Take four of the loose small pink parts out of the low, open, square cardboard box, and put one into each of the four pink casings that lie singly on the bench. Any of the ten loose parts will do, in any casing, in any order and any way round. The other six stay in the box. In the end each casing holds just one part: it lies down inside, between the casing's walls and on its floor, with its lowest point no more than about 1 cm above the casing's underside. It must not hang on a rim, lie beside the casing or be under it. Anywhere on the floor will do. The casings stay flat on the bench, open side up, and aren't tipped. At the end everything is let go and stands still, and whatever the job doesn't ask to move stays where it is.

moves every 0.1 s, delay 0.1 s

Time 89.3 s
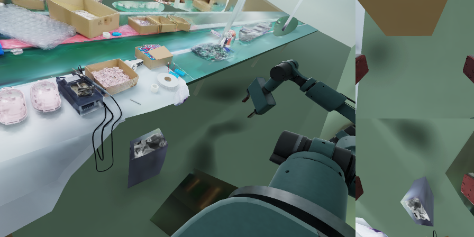C546 R627625405506598519516518403086e659559328 L383711213462584539571500570086e458634130 E453555

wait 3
B505501505
B510501511
B515501516
B518502518
B518502520
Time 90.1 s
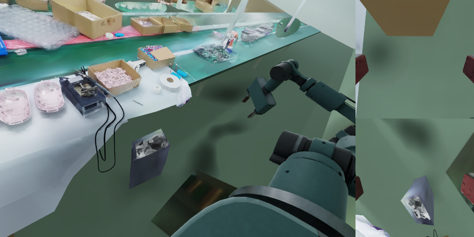C546 R627623405506598519517518403086e659557328 L383709212462584539571500570086e458632129 E453555

B518503520
B518502520
B518502520
B518502520
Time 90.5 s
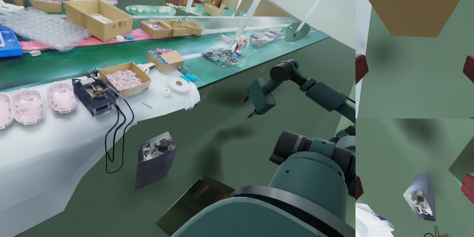C545 R629624406506598519516518403086e660558328 L384710214462584539571500570086e459633131 E453555

B518502519
B518503520
B518503520
B518502520
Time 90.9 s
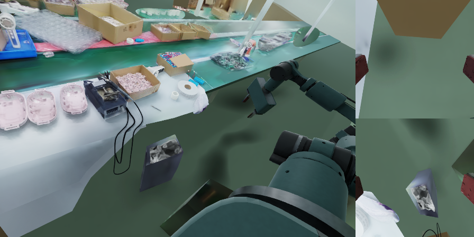C545 R629621401506598519516518403086e661555324 L384707211462584539572500570086e458630128 E453555

B518502520
B518502520
B519502519
B519502519
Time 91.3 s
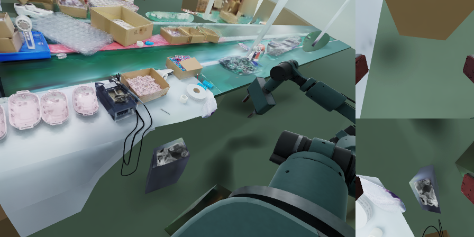C545 R625622408506598519516518403086e656556331 L380708216462584539571500570086e455631133 E453555

B519502520
B518502520
B518502520
B518502520
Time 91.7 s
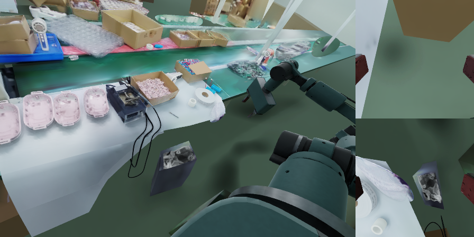C546 R626624405506598519516518403086e657558327 L380710214462584539572500570086e454633131 E453555

B518502520
B518503519
B518503520
B518503520
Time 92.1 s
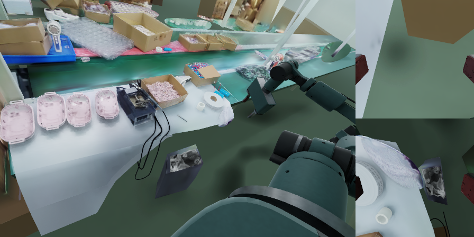C546 R625623406506598519517518403086e657558329 L382709212462584539571500570086e457632130 E453555

B519502520
B519502520
B519502520
B518502519
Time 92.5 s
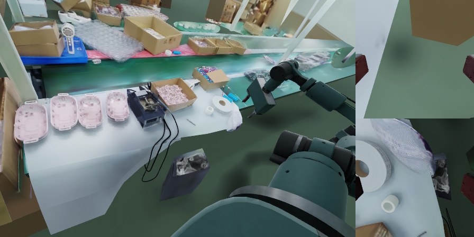C546 R627624404506598519516518403086e658558326 L382710213462584539572500570086e456633130 E453555

B518502519
B518502520
B518502520
B518502520
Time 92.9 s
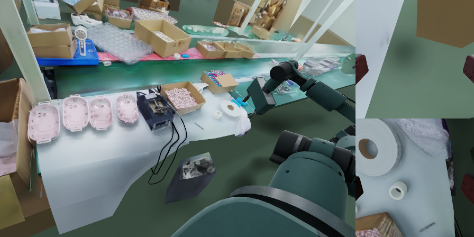C546 R630628405506598519516518403086e661562328 L384714214462584539572500570086e458637131 E453555

B518502520
B518502520
B518502520
B518502520
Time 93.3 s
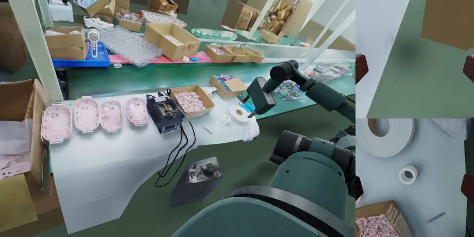C546 R627620410506598519517518403086e659555333 L384706216462584539571500571086e460629133 E453555

B518502519
B519502519
B519502520
B519502520
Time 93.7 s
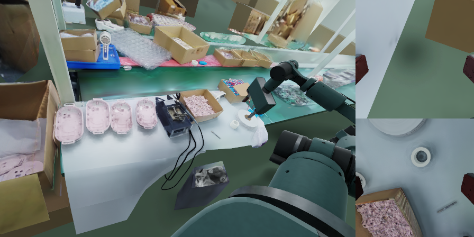C545 R625622407506598519517518403086e658556330 L382708213462584539571500571086e458631131 E453555

B518502520
B518502520
B518502519
B518502520
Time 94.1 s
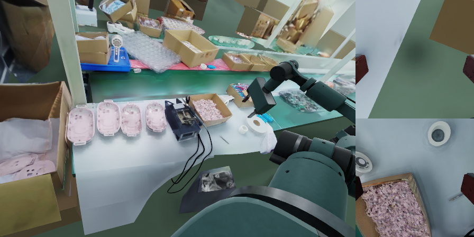C545 R629623405506598519517518403086e661557328 L385709212462584539571500570086e460632130 E453555

B518502520
B518502520
B518502520
B519502519
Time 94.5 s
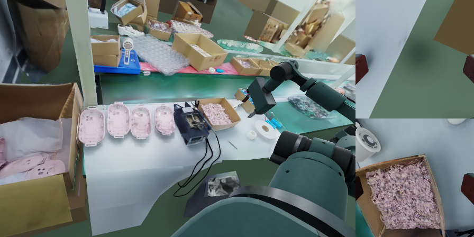C545 R626619405506598519517518403086e658553328 L382705213462584539571500570086e457628130 E453555

B519502520
B519502520
B514501514
B508500508
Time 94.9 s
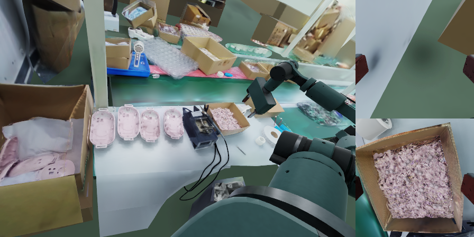C546 R628623406506598519516518403086e660557328 L383709215462584539572500570086e457632132 E453555

hold
hold
hold
hold
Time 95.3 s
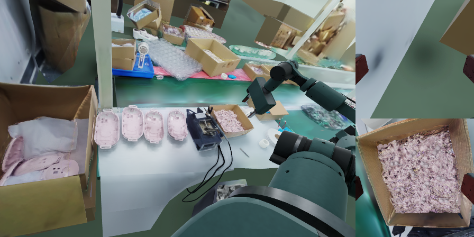C546 R628624405506598519517518403086e661557328 L385710212462584539571500570086e460633130 E453555

R501502499499502501500e500497500
R504509495496508503500e500489501
R507516491493514504500e500479502
R510519489492519504500e498473505
R511519489492523504500e495470507
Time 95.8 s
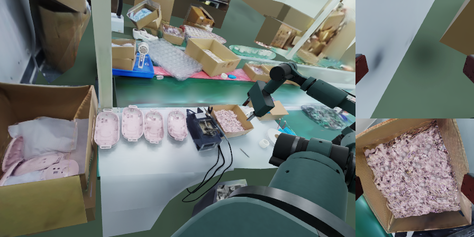C546 R630629402504599511500511401086e660552329 L385710212462584539571500570086e460633130 E453555

R512518491493524504500e493471510
R512516494495523503500e491475511
R510512497496519501500e491482510
R506507499497511500500e493490508
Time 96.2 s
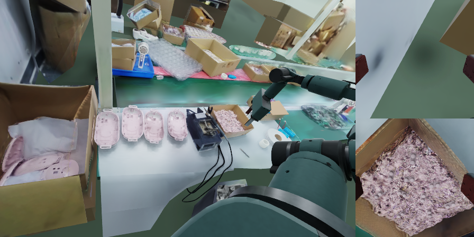C546 R635636399500600501465501406086e658541333 L385710212462584539571500570086e460633130 E453555

R502503500499503500500e497496503
hold
hold
hold
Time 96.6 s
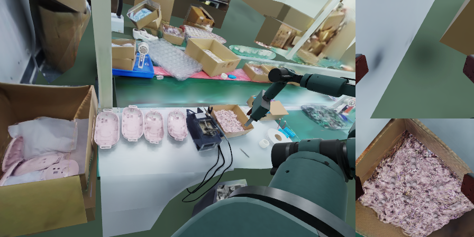C546 R636637400500600500459500409086e656538335 L385710212462584539571500570086e460633130 E453555

hold
R500506500500500500460
R500512500500500500460
R500513500500500500460
R500513500500500500473
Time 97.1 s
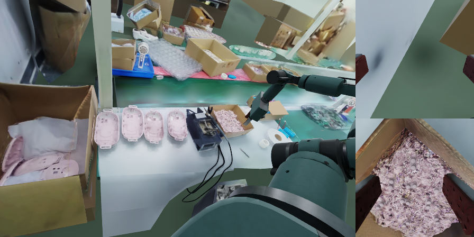C546 R636640400500600500459500409046e655538336 L385710212462584539571500570086e460633130 E453555

R500514500500501500487
R500514500500500500495
R500508500
R500508500
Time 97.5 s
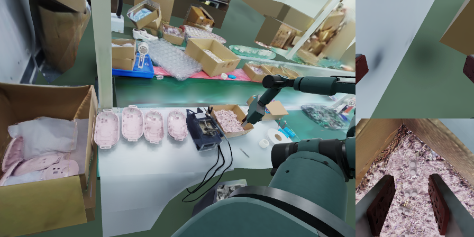C546 R636645400500600500459500409028e652536339 L385710212462584539571500570086e460633130 E453555

R500512500
R500514500
R500514500
R501513499
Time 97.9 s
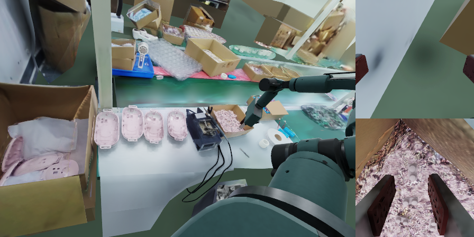C546 R635651400500600500459500409027e648534343 L385710212462584539571500570086e460633130 E453555

R500513500
R500508500
R501505500
R500506500
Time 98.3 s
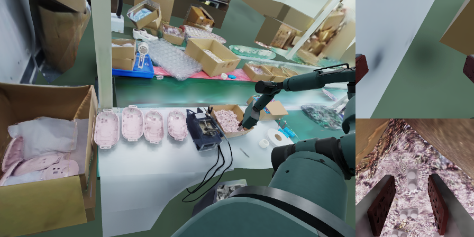C546 R635655400500600500460500409027e641531349 L385710212462584539571500570086e460633130 E453555

R500505499
R501503500
R501501500500501499473
R500500500500501499473
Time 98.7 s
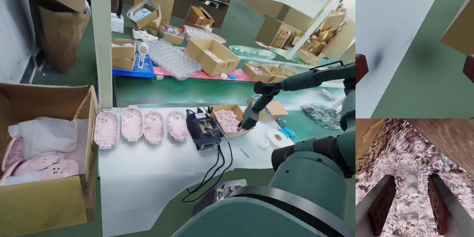C546 R635656400500600500459500409019e639530351 L385710212462584539571500570086e460633130 E453555

R499500500500500500489
R500500500500500500493
R501500500500500500493
R500500500500500500493
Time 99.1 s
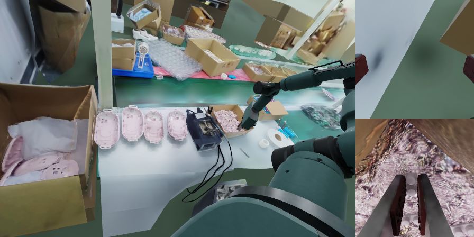C546 R636657400501600500459501409009e639530351 L385710212462584539571500570086e460633130 E453555

R499497500
R500495500
R500491500
R500487500
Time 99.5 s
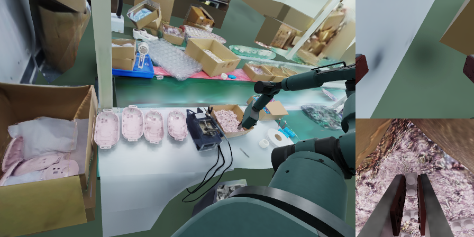C546 R636655400501600500459501409009e641531349 L385710212462584539571500570086e460633130 E453555

R499486501
R500487500
R500487500
R500487500
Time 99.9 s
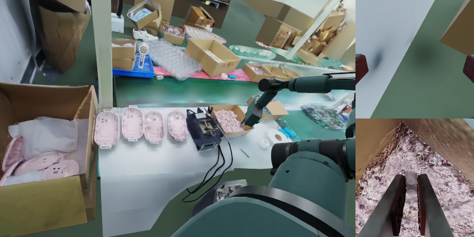C546 R636649400501600500459501409009e649535342 L385710212462584539571500570086e460633130 E453555

R500487500
R500486500
R500486500
R500487500
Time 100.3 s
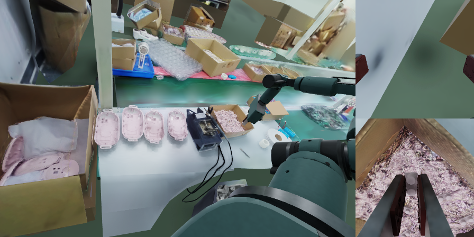C546 R636643400501600500459500409009e653537338 L385710212462584539571500570086e460633130 E453555

R500487500
R500487500
R500493501
hold
